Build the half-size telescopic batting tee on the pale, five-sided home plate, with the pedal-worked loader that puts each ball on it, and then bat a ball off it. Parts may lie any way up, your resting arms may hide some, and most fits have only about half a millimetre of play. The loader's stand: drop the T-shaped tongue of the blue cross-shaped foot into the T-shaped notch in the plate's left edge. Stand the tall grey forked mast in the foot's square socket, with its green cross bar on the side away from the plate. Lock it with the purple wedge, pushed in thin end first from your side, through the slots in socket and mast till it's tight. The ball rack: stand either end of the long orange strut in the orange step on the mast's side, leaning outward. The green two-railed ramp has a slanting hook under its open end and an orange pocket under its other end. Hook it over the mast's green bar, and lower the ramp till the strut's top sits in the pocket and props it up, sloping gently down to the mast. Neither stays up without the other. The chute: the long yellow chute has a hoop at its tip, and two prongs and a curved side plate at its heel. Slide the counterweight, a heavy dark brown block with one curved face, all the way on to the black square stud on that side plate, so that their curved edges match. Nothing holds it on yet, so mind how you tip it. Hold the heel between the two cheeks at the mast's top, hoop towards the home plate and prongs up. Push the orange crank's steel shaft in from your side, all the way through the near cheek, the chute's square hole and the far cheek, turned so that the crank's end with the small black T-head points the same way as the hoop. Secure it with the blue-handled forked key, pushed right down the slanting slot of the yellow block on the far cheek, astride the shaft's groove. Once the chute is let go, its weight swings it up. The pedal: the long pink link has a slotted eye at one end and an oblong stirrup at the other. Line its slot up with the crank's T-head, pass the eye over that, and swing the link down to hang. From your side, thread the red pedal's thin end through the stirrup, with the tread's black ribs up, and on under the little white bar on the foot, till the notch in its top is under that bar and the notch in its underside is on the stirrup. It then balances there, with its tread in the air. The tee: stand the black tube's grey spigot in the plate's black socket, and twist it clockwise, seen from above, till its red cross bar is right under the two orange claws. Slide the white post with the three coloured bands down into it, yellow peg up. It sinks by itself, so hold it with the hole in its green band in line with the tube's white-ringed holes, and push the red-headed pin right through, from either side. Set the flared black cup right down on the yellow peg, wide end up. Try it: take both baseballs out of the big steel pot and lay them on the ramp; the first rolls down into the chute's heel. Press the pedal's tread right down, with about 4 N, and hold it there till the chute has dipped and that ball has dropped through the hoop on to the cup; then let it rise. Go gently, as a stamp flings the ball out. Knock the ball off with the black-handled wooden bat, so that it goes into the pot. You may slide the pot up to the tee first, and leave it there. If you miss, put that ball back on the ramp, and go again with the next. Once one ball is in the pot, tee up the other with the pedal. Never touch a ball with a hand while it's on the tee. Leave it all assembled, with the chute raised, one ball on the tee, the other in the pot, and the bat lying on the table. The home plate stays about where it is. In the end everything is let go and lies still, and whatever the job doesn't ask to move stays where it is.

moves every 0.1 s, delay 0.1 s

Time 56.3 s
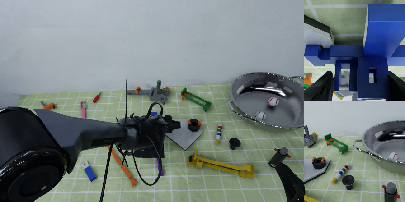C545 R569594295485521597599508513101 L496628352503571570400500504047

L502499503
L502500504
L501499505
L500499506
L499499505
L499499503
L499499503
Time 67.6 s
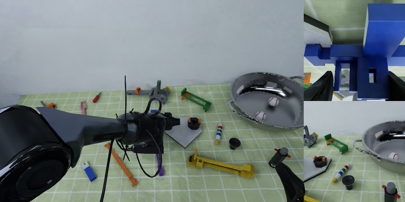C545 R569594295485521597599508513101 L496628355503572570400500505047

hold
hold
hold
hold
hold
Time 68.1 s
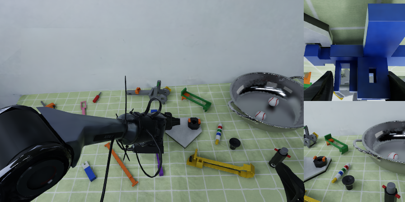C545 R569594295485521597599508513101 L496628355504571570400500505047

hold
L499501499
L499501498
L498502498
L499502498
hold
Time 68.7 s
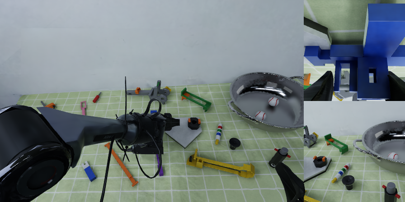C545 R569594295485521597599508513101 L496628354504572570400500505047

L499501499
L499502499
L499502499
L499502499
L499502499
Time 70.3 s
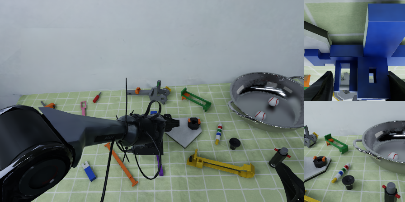C545 R569594295485521597599508513101 L496629354504571570400500505047

L500504501
L500503501
hold
hold
hold
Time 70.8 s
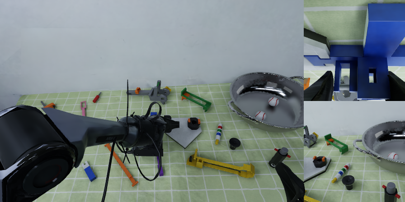C545 R569594295485521597599508513101 L496630354504571570400500505047

L500501500
L499501499
hold
hold
hold
hold
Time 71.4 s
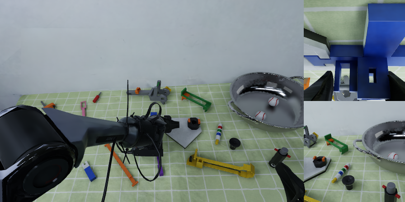C545 R569594295485521597599508513101 L496631354504571570400500505047

L499501499499500500514
L500501499499500500512
L500501500500500501510
L500501500
hold
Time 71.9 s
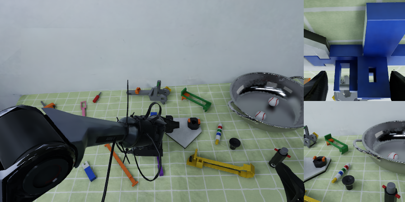C545 R569594295485521597599508513101 L495630354504571570400499506058

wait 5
R497492502497498498500 L500496495
R494483504494497496500 L500492491
R489473510491494494500 L499486486499500499500
R486469516489492492500 L498483481
R484470518488492493500 L498483479
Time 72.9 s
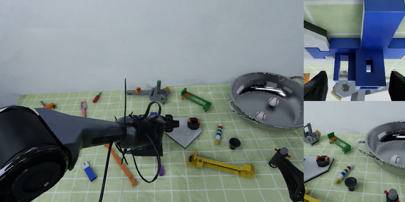C545 R567587297482527595598505517101 L495627352503571570400500504058

R482474522489491493476 L494485483499497498500
R481477526489490493476 L492486487499495495500
R480478529489489493487 L489486490499493494500
R485486520492492495500 L492491492499495495500
R484489522493491496500 L489492495499493493500
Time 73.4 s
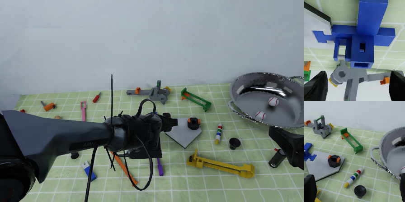C545 R560575306474542587596499529078 L493620347504571570400505500058

R483491527492490496500 L487491496498491491500
R480488533492489495500 L485489496498488489500
R484490525494491497500 L488492497498491491500
R483494526495491498500 L488492497498491491500
R480497529494490498500 L486491497498490491500
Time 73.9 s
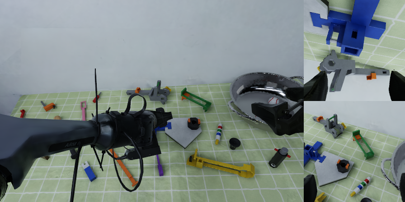C545 R554570316467550580592497540077 L490616346503572570402515489058

R478496535494489497500 L484489497499489489500
R484497526495492498500 L488493497499491491500
R483501526496491498500 L488493496499491491500
R480503529496490499500 L488492496498490489500
R476503535496488499500 L485490495498489488500
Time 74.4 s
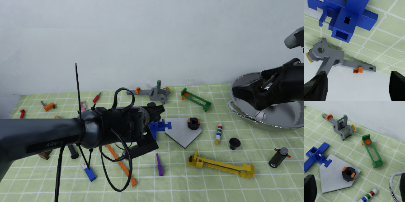C545 R547569330459557571586498551077 L485612346502572569407526476058

R482503526496491499500 L489493496499492490500
R481505526497490500500 L490493496499492490500
R479508528497489500500 L489492495499491489500
R476510534497488500500 L488490495499489488500
R482508524497491500500 L491493496499492490500
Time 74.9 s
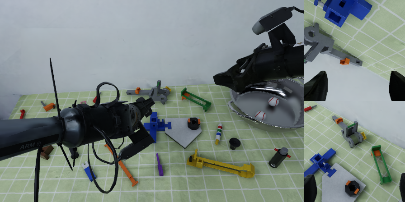C545 R540570341451560564579499561077 L480608345502572569413535465058

R482510524498491501500 L491493496499492490500
R479512526498489501500 L489492495499491489500
R476515532498488501500 L488491494499489487500
R481512523499490501500 L492493495499492489500
R481514521499490502500 L492494495499492489500
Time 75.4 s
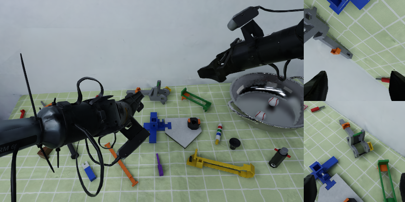C545 R532575356443561555570501572077 L474604343502573569425547452058

R479517523499489502500 L491493494500491488500
R477520528500488503500 L490491494500489487500
R482516520499491502500 L493493496500492489500
R482518519500491502500 L493493495500492489500
R480520520501490503500 L491492494500491488500
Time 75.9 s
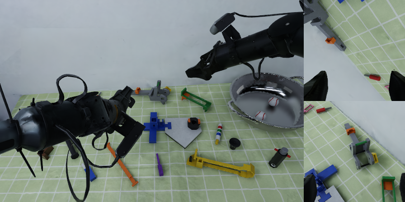C545 R525583366436560548561502579077 L470600341502573569438555444058

R477525524501488504500 L490491493500490486500
R482520516500491503500 L493493495500493489500
R482521514500490504500 L494493495500493489500
R481523515502489504500 L493493494500492488500
R478528519502488505500 L492491494500490486500
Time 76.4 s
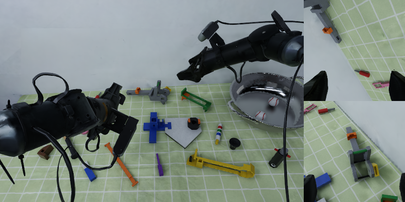C545 R520591375430557542553502585077 L467598339503573569451561438058

R484522513501491504500 L495493495501492489500
R484524511502491504500 L495493495501492489500
R482526511503490505500 L493493494501491487500
R480531513504489506500 L491491493501490486500
R484524507502491505500 L494493495501493489500
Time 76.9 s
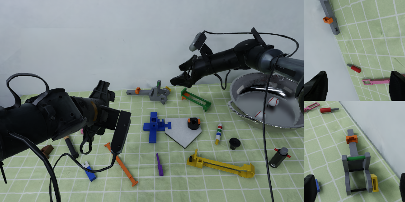C545 R513604383422552535542501591077 L463594337504572569470567432058

R486521504502492505500 L493491494501491486500
R487519504503492505500 L491489492501488483500
R489512502502494504500 L488487489501485480500
R492507499501496503500 L488486488501484478500
R494500496500497502500 L488487488501484478500
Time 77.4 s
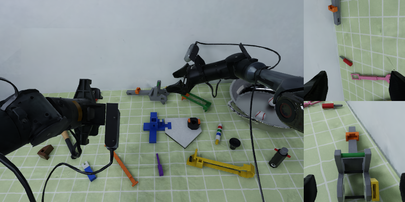C545 R510614387418548531535500594077 L458590333507571570494571430058

R495496497500497502500 L488487488502484478500
R496497497500497502500 L489487488502485477500
R496498496499498502500 L489487488502485477500
R497500496 L491487488503485477500
R498500498 L491487487503485477500
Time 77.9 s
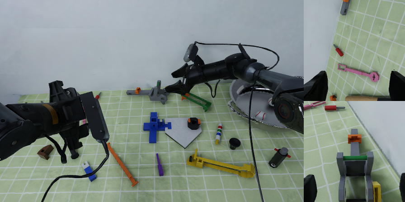C545 R509613386416546530533500594077 L453585327510568573529568433058

R499501498 L491487488503485477500
R500501499 L491486488503485477500
L492486488504485476500
L492487488504486476500
L492488488504486476500
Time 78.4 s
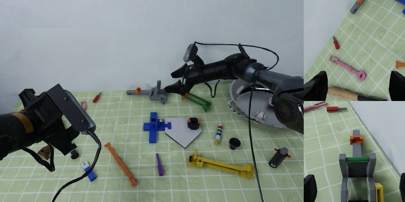C545 R508613386416546529533500594077 L448580321513563577561556444058

L493488488504486476500
L493487488505486476500
L493487488505487476500
L493487489505487476500
L494488490505488478500
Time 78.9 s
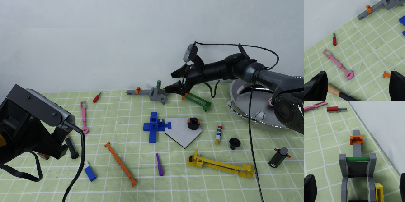C545 R508613386416546529533500594077 L445576315516555582584536459058

L496491493504491483500
L496492495504492485500
L496492495505493486500
L496492495505493486500
L497493496504494487500
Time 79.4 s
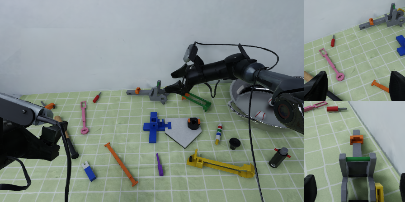C545 R508613386416546529533500594077 L444572311518549586593520469058

L497493496504494488500
L496493496504494488500
L497495498504495491500
L497496500503496494500
L498497502503497497500
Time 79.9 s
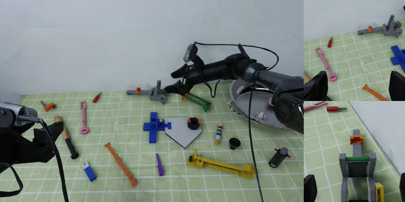C545 R508613386416546529533500594077 L443571309519544588597506476058

L498497503503498498500
L498497503503499499500
L499497502
L499497501
L499498501
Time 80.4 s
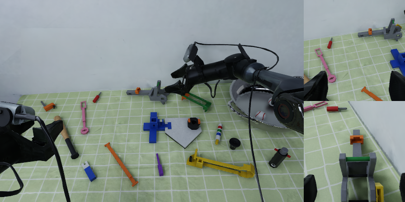C545 R508613386416546529533500594077 L443570309519542589597504478058

hold
hold
hold
hold
R495506501500500500492
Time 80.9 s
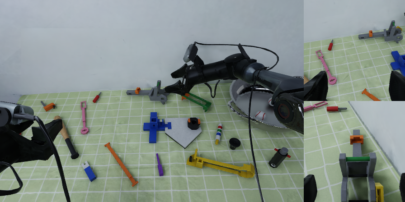C545 R508613386416546529533500594077 L443570309519541589597504478058

R490511503500500500492
R485516506500500500495
R483516509
R484513510
R488508509
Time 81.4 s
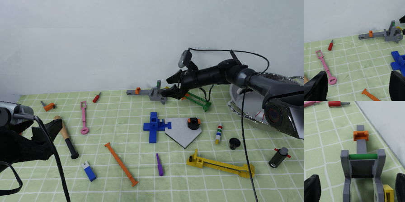C545 R504619386415546527531502595069 L443570309519541589597504478058

R490504509502503499500
R492502509502503499500
R493501509502502500500
R493502508
R494503507
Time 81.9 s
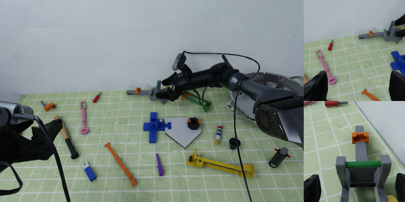C545 R499623388416546528532503595069 L443570309519541589597504478058

R496501505
R496500506502501498500
R496500507503501498500
R497499506503501498500
R499499505502501499500
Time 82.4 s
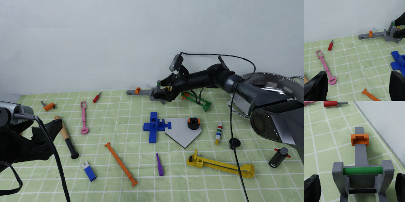C545 R497624389415546527532503595069 L443570309519541589597504478058

R501499504
R501498504
R501498504502501499500
R502498504
R502498504
R501498503
R501499502
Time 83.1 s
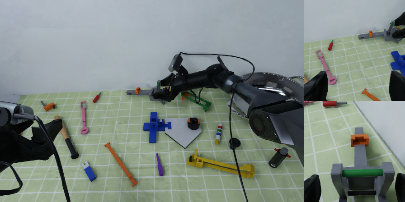C545 R497624389416546528532502595069 L443570309519541589597504478058

hold
hold
hold
R500500500500500500460
R500500500500500500460
R499500500500500500460
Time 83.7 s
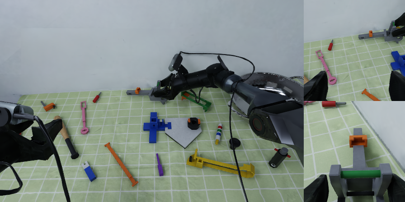C545 R497624390416546528533501595051 L443570309519541589597504478058

R500500500500500500460
R500500500500500500460
R500500500500500499460
hold
hold
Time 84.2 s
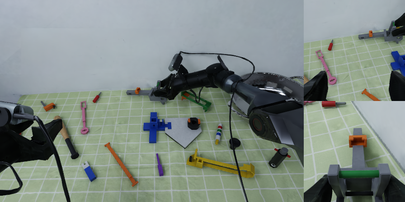C545 R497624390416546528533501595047 L443570309519541589597504478058

hold
hold
R500495500 L503502505500502504500
R500489500 L506504510500504507500
R500478498 L513508518500509513482
R500467497500501500490 L518510525501512517482
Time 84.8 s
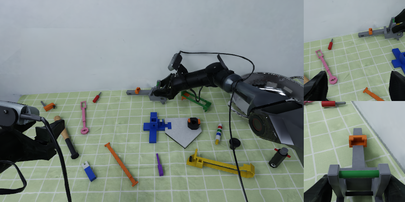C545 R497623390416547528533502594047 L444572311519543588597508475053

R498459489495504500490 L524511528503515519491
R496454481490506501490 L527509528504517520500
R494458471487508501490 L528509525505517519500
R494464465485510501490 L528509523505517518500
R496473470488509501490 L523505518505513513500
